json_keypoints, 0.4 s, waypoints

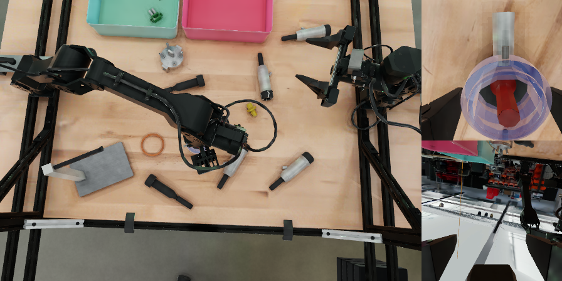R 27 -224 190, 24 97 -1, -96 23 -14, 80. L -147 20 48, 0 1 -100, -94 -34 -1, 64. Camera -309 -16 884, 20 0 -98, 4 -100 0
{"right": {"points": [-1.4, -341.0, 190.8, 75.1, -236.1, 196.9, -21.0, -212.7, 183.3]}, "left": {"points": [-147.7, 19.3, 168.2, -186.6, 5.5, 48.0, -107.7, 34.5, 48.5]}}

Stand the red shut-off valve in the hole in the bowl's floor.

{"right": {"points": [-1.4, -341.0, 190.6, 75.3, -236.2, 196.8, -20.8, -212.7, 183.2]}, "left": {"points": [-122.4, 30.1, 168.5, -142.3, 32.8, 48.3, -99.1, 29.3, 48.8]}}
